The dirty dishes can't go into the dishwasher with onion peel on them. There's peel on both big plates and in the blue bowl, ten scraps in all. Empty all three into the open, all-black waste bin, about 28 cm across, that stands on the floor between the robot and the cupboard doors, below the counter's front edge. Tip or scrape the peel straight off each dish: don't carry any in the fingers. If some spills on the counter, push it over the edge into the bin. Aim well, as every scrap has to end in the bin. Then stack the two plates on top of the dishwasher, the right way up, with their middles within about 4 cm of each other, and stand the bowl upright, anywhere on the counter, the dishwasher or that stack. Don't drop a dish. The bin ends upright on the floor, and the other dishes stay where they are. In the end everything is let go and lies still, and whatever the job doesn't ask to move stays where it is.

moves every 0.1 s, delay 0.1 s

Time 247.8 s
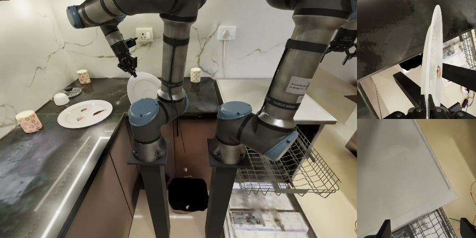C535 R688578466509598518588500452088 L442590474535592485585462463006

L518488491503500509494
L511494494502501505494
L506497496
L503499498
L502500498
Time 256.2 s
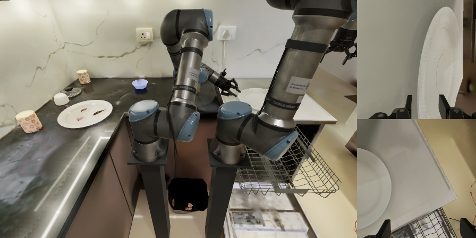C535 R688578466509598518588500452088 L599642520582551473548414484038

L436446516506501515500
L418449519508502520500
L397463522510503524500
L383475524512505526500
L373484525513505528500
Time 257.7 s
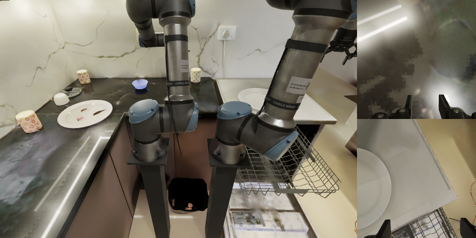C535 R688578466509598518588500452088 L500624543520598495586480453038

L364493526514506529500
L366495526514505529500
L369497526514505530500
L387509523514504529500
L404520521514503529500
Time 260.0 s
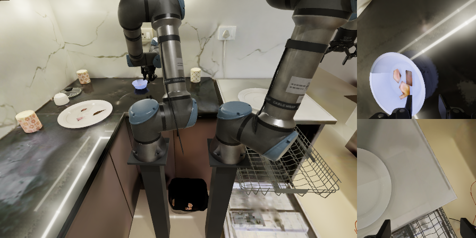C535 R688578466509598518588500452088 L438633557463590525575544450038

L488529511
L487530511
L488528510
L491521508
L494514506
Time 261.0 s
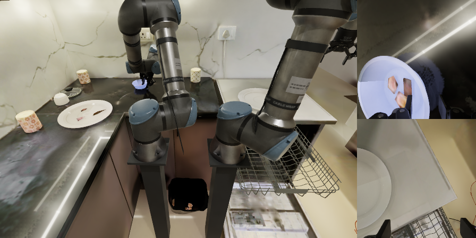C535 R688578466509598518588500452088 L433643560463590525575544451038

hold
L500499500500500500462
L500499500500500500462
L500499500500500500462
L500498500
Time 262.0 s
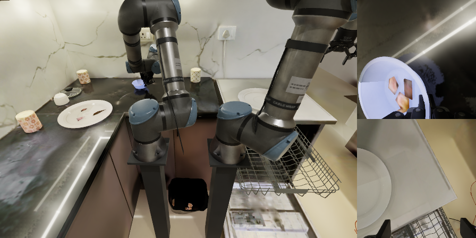C535 R688578466509598518588500452088 L433642561463590525575544451008

L500461500
L500468500
L500477500
L500487500
L500493500
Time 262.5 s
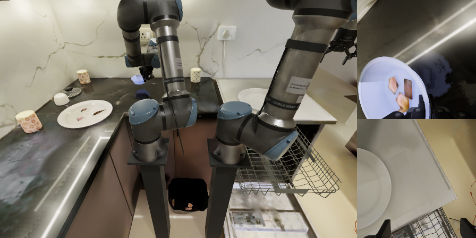C535 R688578466509598518588500452088 L433633560463589525575545451008

L500497500
hold
L500502500
L500503500
L500503500
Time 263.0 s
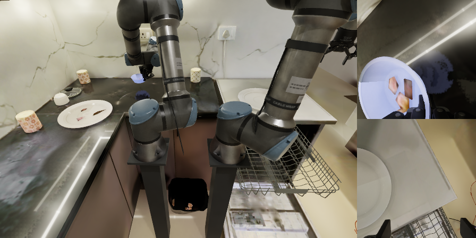C535 R688578466510598518588500452088 L433631561463589525574545451008

L500503500
L500503500
L501503499
L501502499
hold
hold
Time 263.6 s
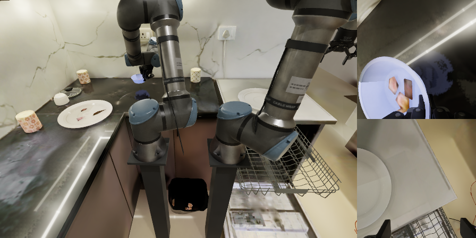C535 R688578466510598518588500452088 L433632561463589525574545451008

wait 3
L507498490498501498492
L514497479496503497492
L527494460494506494492
L538492445491508492492
L550491428489510489492
L559490415487512488492
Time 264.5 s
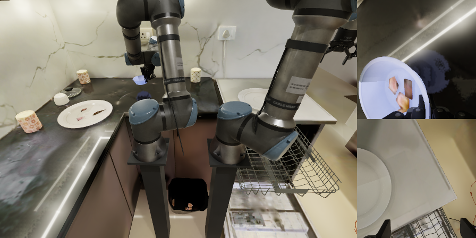C535 R688578466510598518588500452088 L439631552467592522574539446008

L565489406485513487492
L568489400485514486492
L570488397484515486492
L571488396484515485492
L571488396484515485492
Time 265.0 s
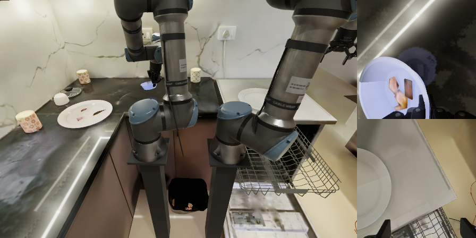C535 R688578466510598518588500452088 L458628525482598510570520431008

L571488395484515485492
L571488395484515485492
L571488395484515485492
L570489395484514486492
L570490396484514486492
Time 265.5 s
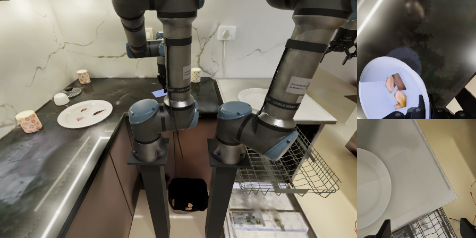C535 R688578466510598518588500452088 L479624493498600495559497420008

L567493398484513486492
L564495400484511487492
L559499403484509487492
L556503405484507488492
L551507409484505489492
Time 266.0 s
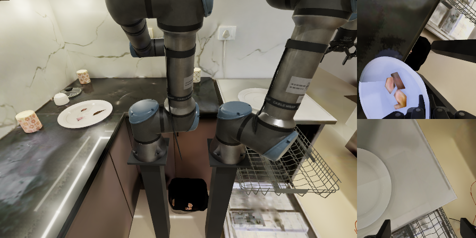C535 R688578466510598518588500452088 L499622463511597478547475415008

L548511412484504490492
L544513416484502491492
L542515418484501492492
L539516422483500491492
L537516426482500491492
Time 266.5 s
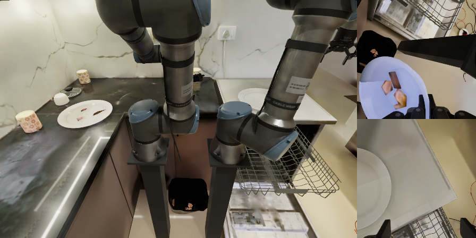C535 R688578466510598518588500452088 L514626436519590461540457419008

L532516436482500491492
L528515445481500490492
L520510460482500491492
L513506474482500491492
L507500487483500491492
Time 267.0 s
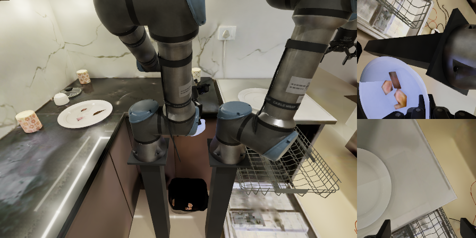C535 R688578466510598518588500452088 L523630418527579445535439429008

L502497497483500491492
L498494506483500491492
L496493511483500491492
L494493514483500491492
L494494515484499491492
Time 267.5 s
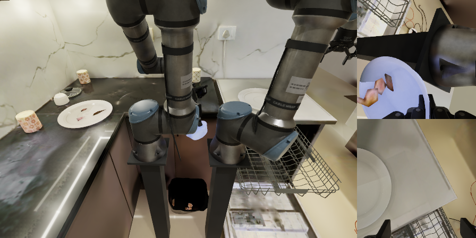C535 R688578466510598518588500452088 L523630416533565432529424442008

L493494517483499491492
L492495517483499491492
L492496519482500491492
L491496520481500490492
L491497519482500490492
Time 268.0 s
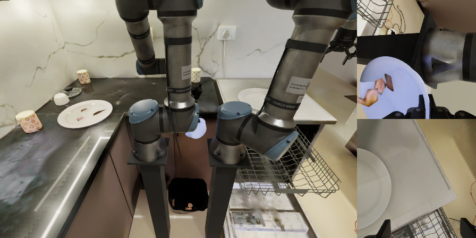C535 R688578466510598518588500452088 L521628421539548422522412457008

L491498519482500491492
L493499514487500493492
L495500510491500495492
L497500506495500497492
L498500504
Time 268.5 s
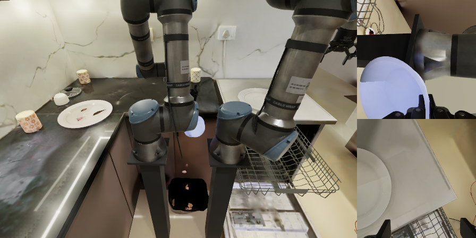C535 R688578466510598518588500452088 L519627425542532415514405472008

L499500503
L499500502
hold
hold
hold
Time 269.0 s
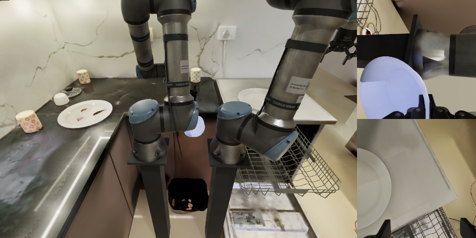C535 R688578466510598518588500452088 L519627426543530414513404473008

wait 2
L500497501505500503492
L499494503509500505492
L498488505517500509492
L497484506523500512492
L494480511529500515492
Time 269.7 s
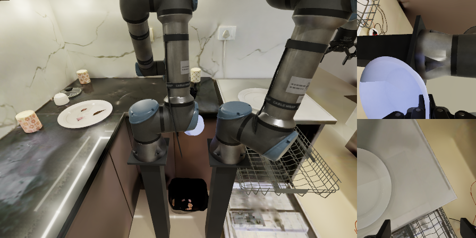C535 R688578466510598518588500452088 L518626427541537417517407467008

L492477516534500517492
L484476531538500519492
L477476546541500520492
L467479568542499521492
L458482588542498522492
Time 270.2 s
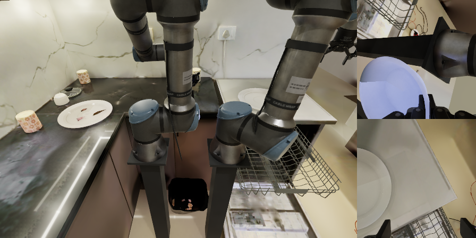C535 R688578466510598518588500452088 L515620434531570436531429437008

L454490605540493524492
L452497616537488525492
L453507624534481527492
L455515629532475527492
L458522631530470528492
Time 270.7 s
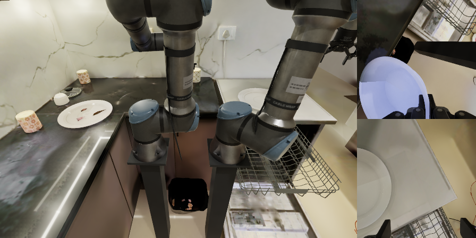C535 R688578466510598518588500452088 L501618465513595472551469420008

L461527632529467528492
L462530631528465528492
L463532630528464527492
L468534616526466526492
L472537602524469525492
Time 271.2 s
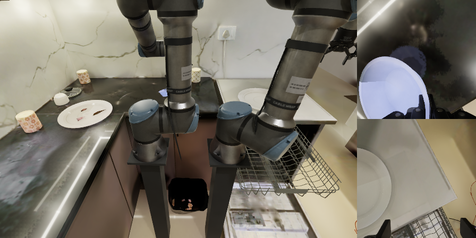C535 R688578466510598518588500452088 L489626504488599502578510439008

L480539573519474523492
L487542550516479522492
L493539529512484519492
L496535515509488516492
L499525507506492511492
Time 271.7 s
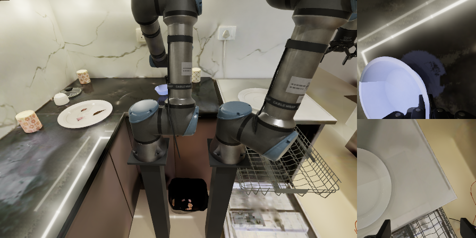C535 R688578466510598518588500452088 L483638526463592514585540465008

L500516503503495507492
L500509501502497503492
L501505501
L501502501
hold
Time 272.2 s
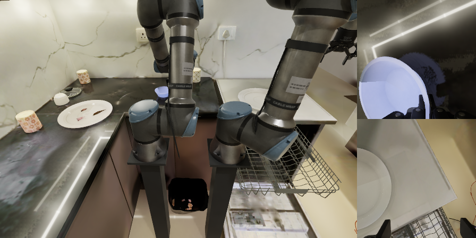C535 R688578466510598518588500452088 L482643527455588515584547472008

hold
hold
hold
hold
L500499499500500500530
L501498499500500500530
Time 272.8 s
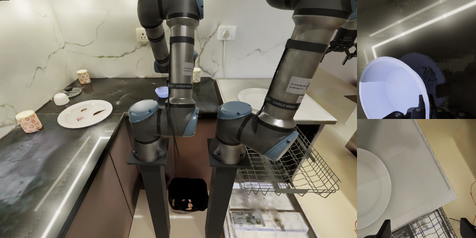C535 R688578466510598518588500452088 L482643527455588515584547472008

L503494498500500500530
L505490498500500500530
L510479496500500500517
L515469495
L502457489497497497500
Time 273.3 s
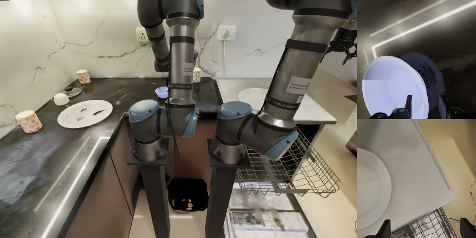C535 R688578466510598518588500452088 L484641526455588515584547472038

L487448483495493493500
L456452477490487488500
L427459472487482483500
L406467468485478479500
L393472465484476476500
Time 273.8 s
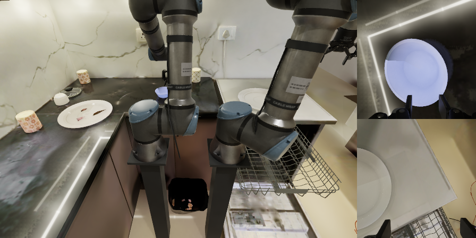C535 R688578466509598518588500452088 L476628522462592505590538477038

L388476461486474474500
L386479457487473472500
L388483451491471469500
L390486446494469468500
L396490441498468466500
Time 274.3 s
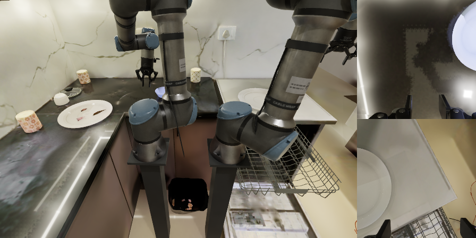C535 R688578466509598518588500452088 L443621510490598484599510499038

L401493438501466466500
L406495435506465467500
L410496434509465468500
L414497433513464470500
L417497433516463472500
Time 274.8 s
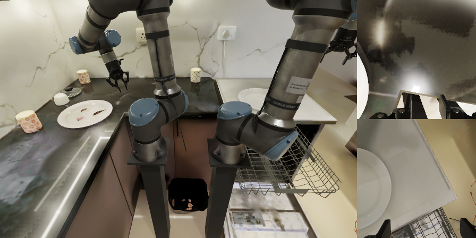C535 R688578466509598518588500452088 L413619492529595488591476533038

L421498432518462475500
L424498431520462477500
L426500428522461481500
L428501426524461483500
L430503422525460486500
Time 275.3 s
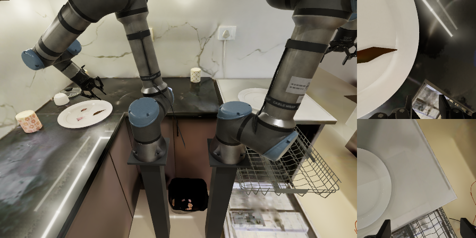C535 R688578466509598518588500452088 L389619471551583522563447556038

L431504419525459489500
L432505416525459492500
L433506413525459494500
L436509414525459496500
L438512415525460497500
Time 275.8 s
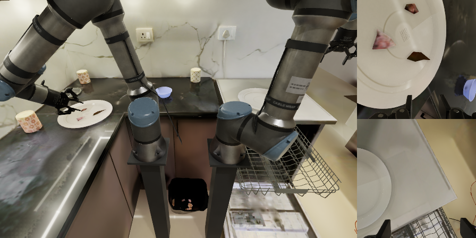C535 R688578466509598518588500452088 L368620448542567562531426559038

L447525429522465497500
L456537442520470498500
L471544463515479498500
L482547481511487499500
L491536492507493499500
